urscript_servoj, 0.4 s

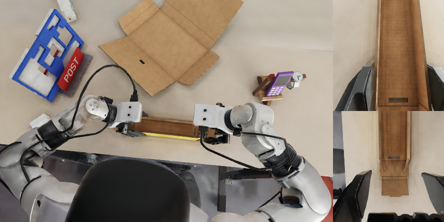R joints -47 -62 35 -25 12 47 73, 241 -101 66, -4 39 -92, 100 9 0, 61. L joints -31 60 -37 -18 -25 27 -52, 227 73 15, 5 -72 -69, -100 -7 0, 49. Camera 83 -21 684, 29 6 -96, 19 -98 0
servoj([-0.8269, -1.0888, 0.6143, -0.4354, 0.2172, 0.8122, 1.2782]) # right
rq_move(63) # right
servoj([-0.5344, 1.0544, -0.6500, -0.3210, -0.4435, 0.4700, -0.9038]) # left
rq_move(99) # left

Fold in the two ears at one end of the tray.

servoj([-0.7428, -1.0189, 0.6886, -0.3599, 0.1510, 0.7315, 1.1805]) # right
rq_move(114) # right
servoj([-0.5212, 1.0555, -0.6574, -0.3160, -0.4342, 0.4771, -0.8900]) # left
rq_move(138) # left
